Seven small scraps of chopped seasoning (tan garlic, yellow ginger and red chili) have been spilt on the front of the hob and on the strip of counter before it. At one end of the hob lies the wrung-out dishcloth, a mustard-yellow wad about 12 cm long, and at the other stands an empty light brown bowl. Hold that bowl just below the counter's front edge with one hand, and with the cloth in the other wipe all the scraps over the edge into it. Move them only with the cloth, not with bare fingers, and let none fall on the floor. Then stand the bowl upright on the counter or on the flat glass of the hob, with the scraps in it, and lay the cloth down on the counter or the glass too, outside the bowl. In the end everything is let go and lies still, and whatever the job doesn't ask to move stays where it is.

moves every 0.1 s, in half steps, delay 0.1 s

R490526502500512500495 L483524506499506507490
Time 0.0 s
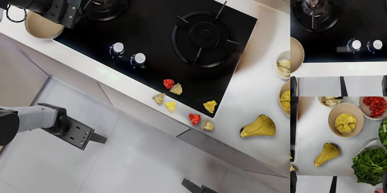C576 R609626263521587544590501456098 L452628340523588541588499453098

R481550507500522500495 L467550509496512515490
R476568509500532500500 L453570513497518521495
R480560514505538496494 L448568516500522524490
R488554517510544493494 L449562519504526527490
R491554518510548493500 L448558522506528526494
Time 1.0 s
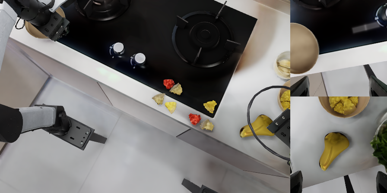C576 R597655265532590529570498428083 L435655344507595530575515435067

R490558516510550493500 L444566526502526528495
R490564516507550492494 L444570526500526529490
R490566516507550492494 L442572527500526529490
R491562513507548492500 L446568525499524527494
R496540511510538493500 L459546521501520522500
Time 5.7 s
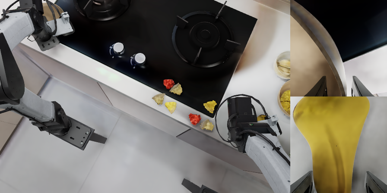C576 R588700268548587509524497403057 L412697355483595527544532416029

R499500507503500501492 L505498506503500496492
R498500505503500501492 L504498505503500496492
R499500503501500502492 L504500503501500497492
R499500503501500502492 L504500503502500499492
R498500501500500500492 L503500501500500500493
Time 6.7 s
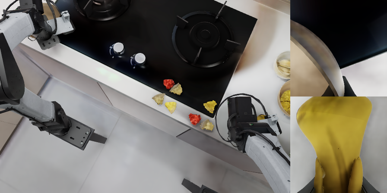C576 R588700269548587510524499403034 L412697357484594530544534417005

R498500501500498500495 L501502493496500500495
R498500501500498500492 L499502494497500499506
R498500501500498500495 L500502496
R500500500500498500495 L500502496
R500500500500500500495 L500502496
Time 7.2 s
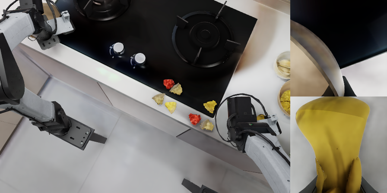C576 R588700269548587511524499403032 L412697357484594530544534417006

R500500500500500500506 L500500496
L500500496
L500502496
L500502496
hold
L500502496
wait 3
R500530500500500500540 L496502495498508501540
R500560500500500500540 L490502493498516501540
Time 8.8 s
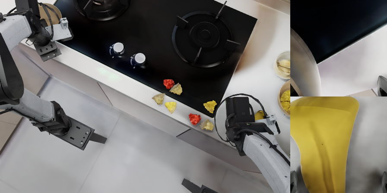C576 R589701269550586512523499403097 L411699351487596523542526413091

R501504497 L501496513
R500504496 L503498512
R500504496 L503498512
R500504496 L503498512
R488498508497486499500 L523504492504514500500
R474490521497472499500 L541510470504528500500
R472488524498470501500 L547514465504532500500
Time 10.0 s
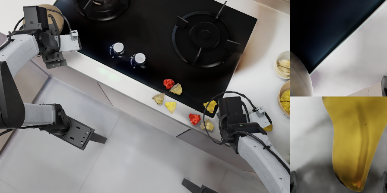C576 R582701274546587520547496412097 L420697346490592538518539410097

R466464551508462503500 L569554408479540492500
R462460555508460503500 L576560398473542490500
R461458558508458503500 L580570383467544491500
R468462550508466503500 L567570389464536490500
R475464545510474502500 L557572391461530487500
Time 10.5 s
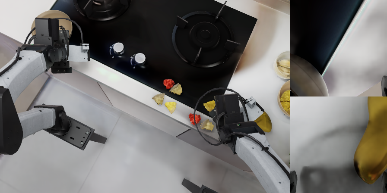C576 R577699279540588528565495424097 L429696342493588547497547412097

R472462544510470502500 L559574382459532488500
R476464542510476502500 L553576382456528487500
R481464540512482503500 L549576387456522485500
R475462545512476503500 L553582373452526487500
R477464540511480504500 L550582375452524487500
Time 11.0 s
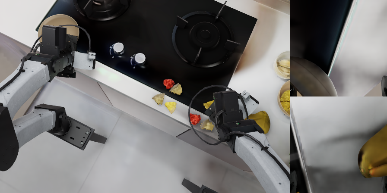C576 R573698282535588532574494433097 L434696340497585552486551415097

R480464538512484503500 L546582377449522486500
R487466533512490503500 L529584383447514485500
R486468531512490503500 L534586378445516486500
R488470530512490503500 L534586378445516486500
R488468530512492503500 L532586379445516486500
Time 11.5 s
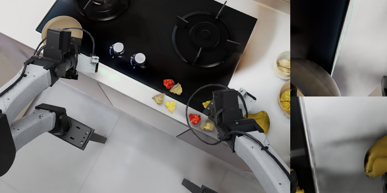C576 R572697284533588534579494439097 L438696339499584554480553417097

R489468529512494503500 L528586381444514484500
R490468527512496503500 L527586379444512484500
R490470527513496505500 L527586379444512484500
R490470527513496505500 L527586379444512484500
R493472523512498503500 L527586379444512484500
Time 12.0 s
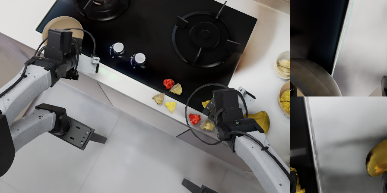C576 R571696285531588535580495440097 L438696339499584554480553418097

R495482518507498501500 L527586379444512484500
R499494507 L527586379444512484500
L527586379444512484500
R501504497 L527586379444512484500
R501504497 L527586379444512484500
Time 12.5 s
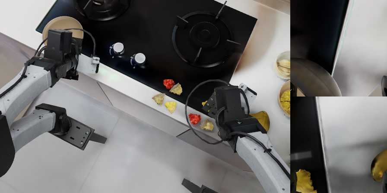C576 R570692288530587540581499441097 L438696339499584554480553418097

R501504497 L528586381444512484500
R500500500 L500500500500500500500
hold
L501506493
L500512491
R500500500500500500495 L500514491494500501495
R499500498500500500495 L500512491494500501495
R501502497500500500492 L500512491494500501492
R501502497500500500492 L500510491496500500492
R501502497500500500492 L501508493496500500492
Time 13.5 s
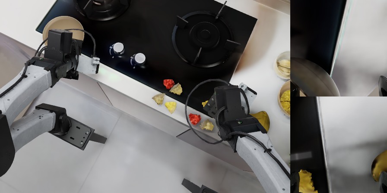C576 R570692288530587540581499441089 L438696338499585553480552417089

R501500497500500500492 L502506495498502501492
R487462477500500500492 L502466472498502501492
R472424460500500500492 L501426451500500500492
R463390444500500500492 L501388436502500499492
R468374440500506500494 L500366438504498500492
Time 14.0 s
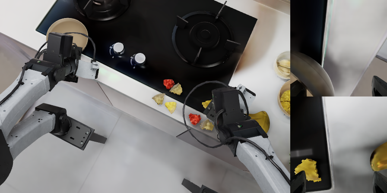C576 R566686285528587542583500444075 L438693332500587550478549416074

R491422447494510496500 L494404459503496501492
R507474455489512494500 L488448475499494503492
R519508465488512493500 L487478491500492504492
R518512476490510493500 L493478508505494502492
R514508487495508494500 L497468521513494500492
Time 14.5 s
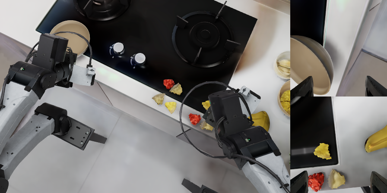C576 R562672280527586543583502444071 L438682322500589546477545414059

R513506490496506495500 L499464527519496498492
R510506493497504495500 L502466528519498498492
R507504497 L502474523514498498492
R504504498 L503482516510500498492
R502506499 L503488512506500499492
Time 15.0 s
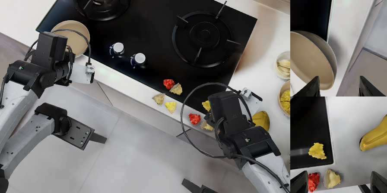C576 R563672279530586541581499442071 L438679324499587550478548415044

R499504498 L503496505504500498492
L501500502502500499492
L500500500500500500492
L499502498500500500492
L499504498498500501493
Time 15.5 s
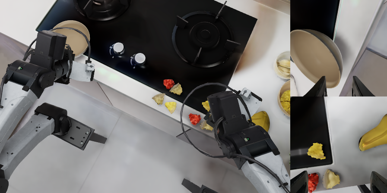C576 R563673279531586540581498442071 L438678325499585552479551416029

hold
L501504497
hold
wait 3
R512506501501516502500 L498504501496494497500
R523512502499532503500 L500504504494486496500
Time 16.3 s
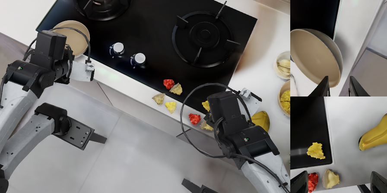C576 R563673278531586540581498441071 L438678326499585552480551416024

R534518502499546503500 L500502509490480493500
R541514503501554502500 L501500511490476493500
R545504507505558502500 L501498513492476493506
R545498512509560500500 L498498510492474493506
R544500510509560500500 L500498509492474493506
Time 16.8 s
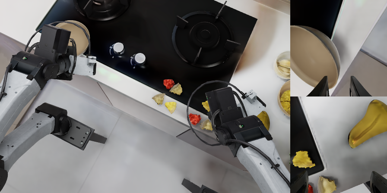C576 R569679278540588527561497421071 L438680327495589545492545411029

R545502507506560499500 L500496509492474493500
R546502505506560499500 L497498508492474493500
R546502505504560500500 L496500506490474493500
R547504502504560500500 L496500506490474493500
R547506500504560498500 L499500507490474493500
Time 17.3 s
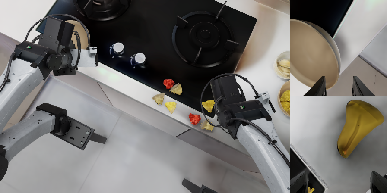C576 R576682279546588513530499404071 L439680330493591540508541409032

R543506498504556498500 L496500506490474493506
R537502498501550497500 L495502504491476495506
R532500498501542497500 L495502503491480495500
R525496497501530497500 L495500498492486497500
R523496493499526498500 L495500498495488498500
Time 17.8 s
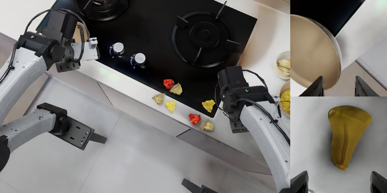C576 R581685280548588501504500400071 L439680331491593536519537409037

R523496493499526498500 L496500500494488496500
R525498497497528499500 L496500500492486497500
R525500497497528499500 L496500502492486497500
R521498497497524499500 L497500499494490496500
R514496493498516501500 L496500497495492498500
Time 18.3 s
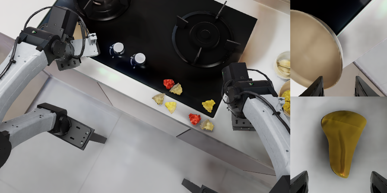C576 R584686280549587495489500401071 L439680332490594533526535410037

R510494493498510501500 L496500495495496498500
R508494494496506502500 L497500495
R508494494496506502500 L497500495
R508494494496506502500 L498500496
R505494496
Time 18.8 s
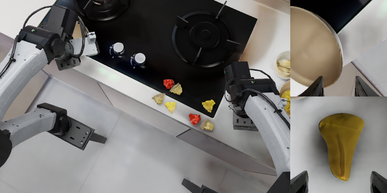C576 R586686280548587493485501401071 L438680332489594532528533410037

R501498497
hold
hold
hold
hold
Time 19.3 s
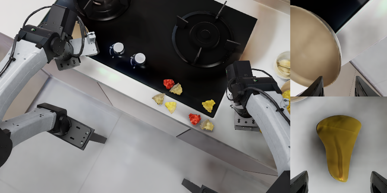C576 R586685279548587491483499401071 L438680331490595530529532410037

hold
R501528502 L499522507
R503550501 L497538512
R504566500 L497552517
R504554498 L498544510
R502544504 L499536512
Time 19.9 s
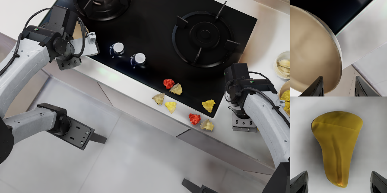C576 R586692279548587489482497402071 L438686333489595529530531410037

R501538506 L501530513
R504540503 L498534510503502501500
R502538499501498497500 L498534505
R503534501 L498528505
R502528499 L498526505
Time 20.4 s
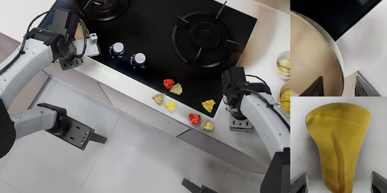C576 R587697279548587490482498402071 L438689335489595530530532410037

R504528498 L499526503
R503526496 L498526501
R504526498 L497524499
R503520496501498497495 L496520497501502502495
R503514496501498497495 L497516495501502502495
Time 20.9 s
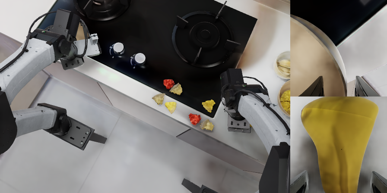C576 R587701280547587491482499402069 L438692336489594531530533410036

R503510496501498497492 L497514495501502502492
R503508496499498498492 L497512495501502502492
R504508494499498498492 L497512495499502503492
R504508494499498498492 L497512493499502503492
R504506494499498498492 L497508495498500501492
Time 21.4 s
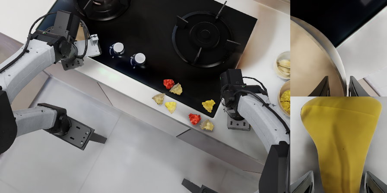C576 R587702280548588491482500402057 L438693336489594532529533410023

R502504495499500498492 L498506496500500500492
R501504493497500499492 L500502500500500500492
R500504496498500501492 L499502498500500500493
R498504496498500501492 L500500500500500500495
R498504496498500501492 L500500500500500500495
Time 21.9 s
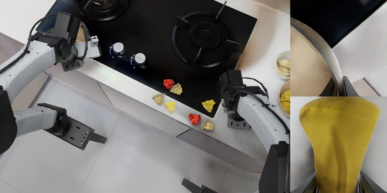C576 R587702280549587492482500402041 L437694336489594531529533410007

R496504497499500503492 L499500498500500500495
R496504497499500503492 L499500498498500501495
R495504498499500503492 L500500496498500501495
R495504498499500503492 L499502494497500499506
R495504498499500503495 L500502496
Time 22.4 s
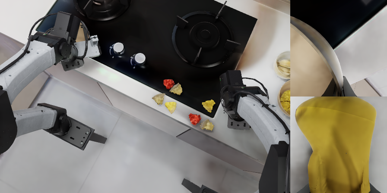C576 R588702279550586492482501402035 L437694336489594532529534411006

R495504498499500503495 L500502496
R495504498499500503506 L500502496
R495504498 L500502496
R495504498 L500500496
R495504498
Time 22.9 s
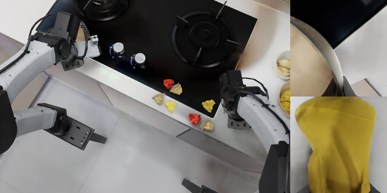C576 R588702279550586492482501402035 L437694336489594532529534411006

R495504498
R496504497
R496504497
R498502496
R496502497
R498502496
hold
R498502496
R496502497
R486458493 L519468489
R475414490 L536436479498502501500
R471386489499496503500 L554428475501508502500
R471368498504492498500 L564432481507510501500
R479370503506492495500 L559440499513508500500
R487394501504482494500 L563446502518510500500
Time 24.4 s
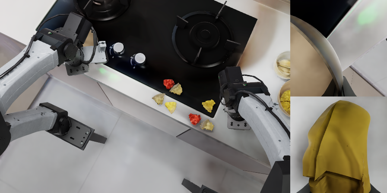C576 R582691278546588491485498401035 L446687327492597524521525405005

R493416503503472492500 L569450501522512499500
R497432508503468492500 L563454503523512498500
R497438517506462493500 L561458498523510498500
R499444522506458493500 L563462493525510497500
R499448522507460492500 L557464495527508496500
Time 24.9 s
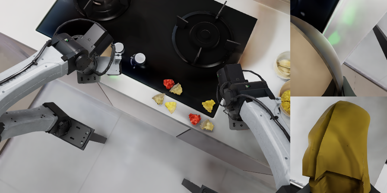C576 R579683278546589496499496400035 L458685318495597522506522403005

R501452526509458491500 L561466489525510493500
R498454529509456491500 L562468486525508493500
R501456530512460492500 L559470490525508493500
R500456533512458492500 L566472485524508491500
R498456534514456493500 L569472483524508489500
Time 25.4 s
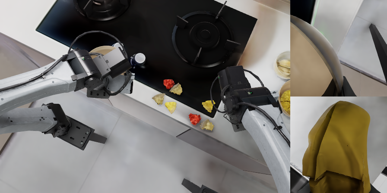C576 R578680280545589505522495403035 L467684307497597523491522403005

R496458535514460493500 L567474488524506491500
R495458537514458493500 L571476482524508489500
R496458539514456493500 L573478477524508489500
R495460537515460495500 L569478479523506487500
R496458539515458495500 L572480475522506485500
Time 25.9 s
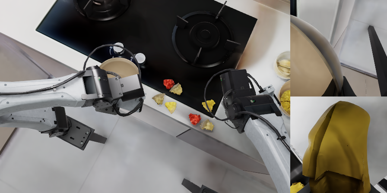C576 R577680281542590515544494411035 L476684295499597524478523405005

R497456541517458494500 L572480471521504484500
R499458540517460494500 L572482475521504484500
R499456540518460496500 L574482465519504484500
R500456542518458496500 L575484463518504483500
R502456541518462496500 L572484466518504483500
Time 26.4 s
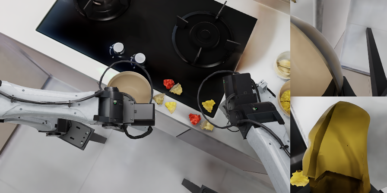C576 R575680284534591525567495426035 L484686282501597525469524408005

R500454542518460496500 L574486459517504481500
R498454543518460496500 L573488453517504479500
R500454542520464495500 L570488456517504479500
R500454542520462495500 L572490451515504480500
R499454545521460497500 L573492448515502480500
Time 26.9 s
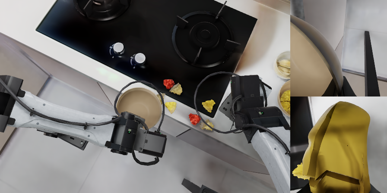C576 R574680286526591531582496443035 L491687269503597525461524411005

R500452542521462497500 L570492452515502480500
R499450545522460496500 L568494446514504478500
R497450546522458496500 L569496444514504478500
R499450545522462496500 L568496448512504479500
R499450545522460496500 L574510450512510479500
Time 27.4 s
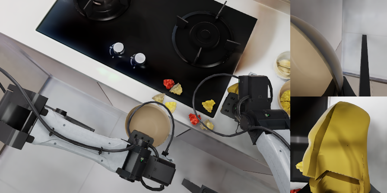C576 R573680288517592536592499461035 L496690257505597526457525413005

R496450544522458496500 L575522454512514479500
R498450543522462496500 L572524460512516479500
R496450544522460496500 L573538468510522478500
R497450546522458496500 L577546475509530476500
R497450546522462496500 L576542482509528476500
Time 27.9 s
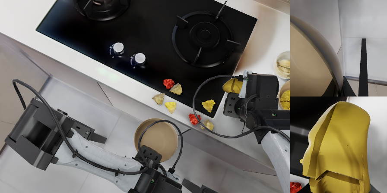C576 R571680291505592539599501485035 L503698247508597524448525419005

R496450548522460496500 L569556487510532478500
R496450553522456496500 L567566493510534480500
R499448554522462496500 L564558494510532480500
R498446556522460496500 L569562492508534479500
R495444555522458496500 L573560490507536477500
